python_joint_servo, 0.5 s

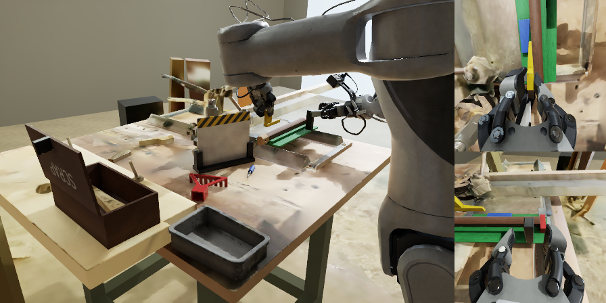R joints -150 26 105 -133 33 44 -62, 412 -269 118, 96 5 -27, 5 -100 0, 51. L joints 0 -80 -8 -62 11 -40 -60, 486 -81 141, -1 -49 -87, -100 1 0, 10. Camera -155 789 427, 64 -67 -37, -73 -69 0
right.servo_j([-2.619, 0.460, 1.830, -2.326, 0.573, 0.772, -1.084])
right.gripper.move(0.051)
left.servo_j([0.001, -1.400, -0.136, -1.089, 0.188, -0.695, -1.039])
left.gripper.move(0.010)

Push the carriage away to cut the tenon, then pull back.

right.servo_j([-2.658, 0.534, 1.865, -2.265, 0.639, 0.727, -1.112])
right.gripper.move(0.050)
left.servo_j([-0.001, -1.403, -0.136, -1.086, 0.189, -0.697, -1.038])
left.gripper.move(0.000)
